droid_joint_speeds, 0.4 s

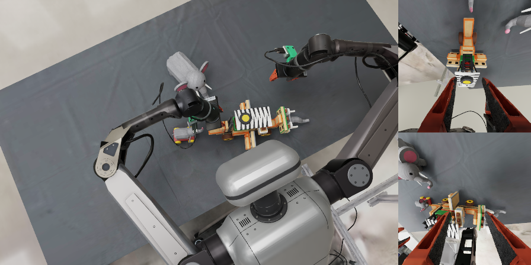R joints 50 110 -52 7 -80 83, 366 -318 250, 12 22 -97, -40 -88 -25, 62. L joints -46 166 -73 -14 63 -159, 347 -63 252, -19 -43 -88, 93 -38 -1, 44. Camera 151 139 1281, 18 -10 -98, -49 -87 0

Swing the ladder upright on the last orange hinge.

[0.00, 0.00, 0.00, 0.00, 0.00, 0.00, 0.37, -0.17, 0.01, 0.08, 0.02, 0.01, -0.03, 0.54]
